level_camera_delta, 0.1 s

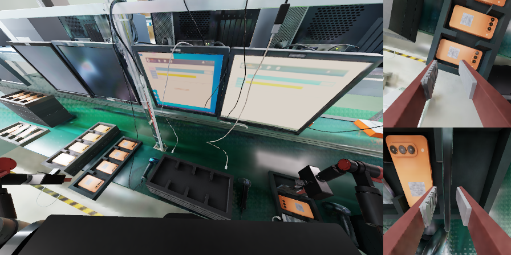R 633 708 218, 0 100 0, 30 0 95, 27. L -736 640 249, 0 94 35, 100 0 0, 30. Base. Head 0 41. Camera 789, 0 68 73, 100 1 0

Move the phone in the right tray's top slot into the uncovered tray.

R500508502500500500485 L500500500500500500501 B500500500
